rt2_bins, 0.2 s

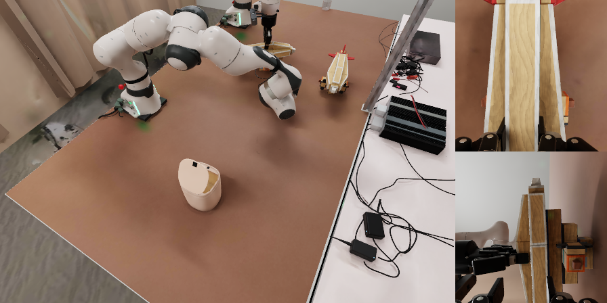R 490 -81 128, -52 85 -1, -1 -1 -100, 48. L 382 61 145, -1 0 -100, -51 86 0, 32. Camera 861 -1146 848, -33 52 -78, 87 50 -3

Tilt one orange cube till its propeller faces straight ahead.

0 128 128 128 128 128 128 115 128 128 128 128 128 128 255
